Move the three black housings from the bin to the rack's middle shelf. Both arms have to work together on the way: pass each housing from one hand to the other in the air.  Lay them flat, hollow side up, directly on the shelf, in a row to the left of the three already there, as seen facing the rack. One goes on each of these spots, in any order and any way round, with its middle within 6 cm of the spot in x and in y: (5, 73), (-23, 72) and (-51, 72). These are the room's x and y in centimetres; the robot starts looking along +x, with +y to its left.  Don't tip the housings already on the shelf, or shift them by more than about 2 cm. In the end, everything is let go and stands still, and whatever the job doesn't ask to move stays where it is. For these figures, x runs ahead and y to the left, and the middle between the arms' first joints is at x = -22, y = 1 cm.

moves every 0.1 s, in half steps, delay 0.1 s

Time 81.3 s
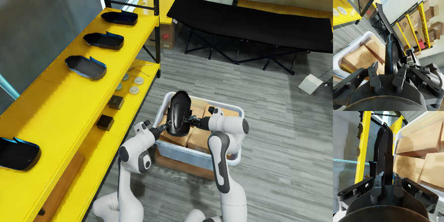C555 R530744399431558544561579493028e564768268 L501745396559541570562421494059e444790257

L515496532
L513492528
L511490524502502501460
L509488523502502501460
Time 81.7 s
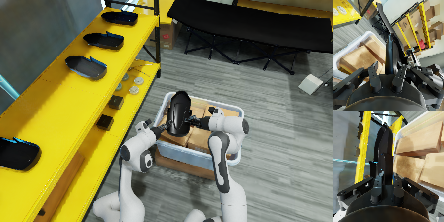C555 R530744399431558544561579493028e564768268 L502746397558541570562422494059e445789258

L509488523500500500460
L507490522500500500460
L506492520499500502472
L505494518499500502473
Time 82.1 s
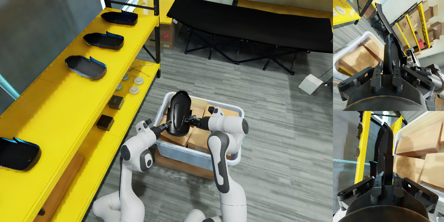C555 R530744399431558544561579492028e564768268 L502745398559540570561421493028e445789259

R501500496 L505494515499500502473
R498502492 L501496513499498502473
R495504489 L499498509
R493504488497494501490 L496498507
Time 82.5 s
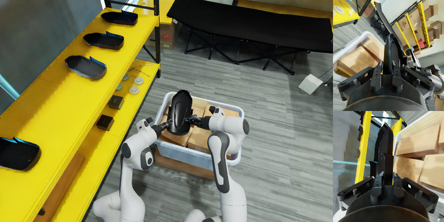C555 R531743400432557546561579492028e563768268 L503745399560540569562422493028e445787260

R491504489497494501490 L494500506
R491504489497494501490 L494500506
R491504489497494501490 L494500506
R491504489497494501490 L494500506
R491504489497494501490 L494500506
R491504489497494501490 L494500506
R492504487497494501490 L495500504
R492504487497494501490 L495500504
R492504487497494501490 L495500504
R492504487497494501490 L495500504
R492504487497494501528 L495500504
R492504487497494501528 L495500504
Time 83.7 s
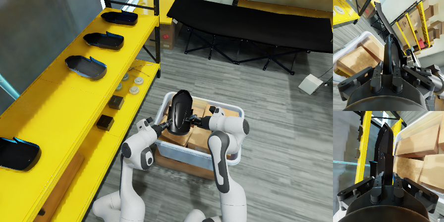C555 R531743401432557546561579492028e563767268 L504745399559540569562422493028e445787261

R492504487497494501528 L495500504
R492504487497494501521 L495498504
R494504491499494502510 L499494494
R499502494 L502490487
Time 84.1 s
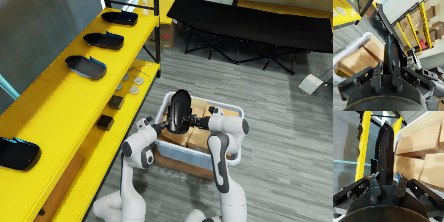C555 R530744400432558545561579492056e563767268 L503746402558541570562422494028e446787261

L503490485
L501494488
L498500489
L496502492
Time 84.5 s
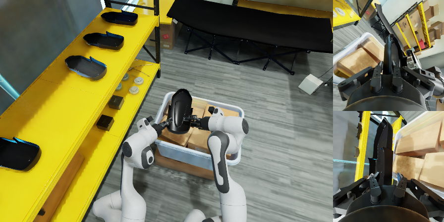C555 R530744399432558544562578492056e563767268 L503744401558541570562422493028e446787262

L496504492
R497498498 L496504492
L498506492
L499506494
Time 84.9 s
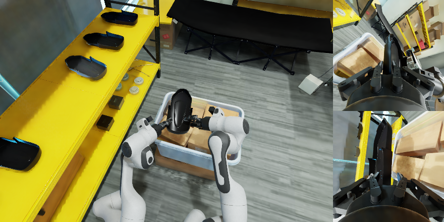C555 R530744399431558543561579492056e564768268 L503744401558540571562422493028e446787261

R517486489 L499508497
R533474479 L497508501
R553456468 L477492502500496500490
R564444461 L460476500500490500490
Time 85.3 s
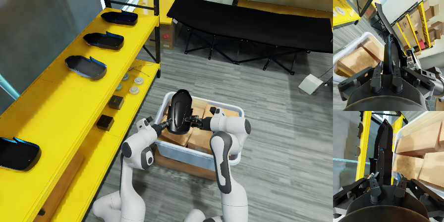C555 R531743398430557543561579493056e564768268 L503744400559541570562422494028e445787261

R570436460501502498530 L429452499499482502490
R570436460501502498530 L410432495499476502490
R562440464499502497529 L389410494501470503490
R554444469499504497517 L378396496501464503490
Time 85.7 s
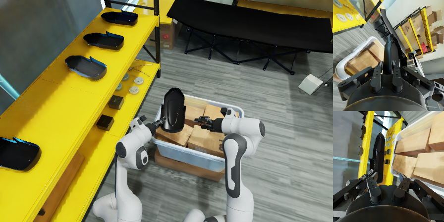C555 R543734390429557542560580494074e566769269 L492739400553542574563422500028e444786261

R532460485499504497505 L369392499501460506490
R512474496498506496500 L366392503501460506490
R497486505497506498500 L364398506501458506490
R492494509495508497500 L362402509498460506490
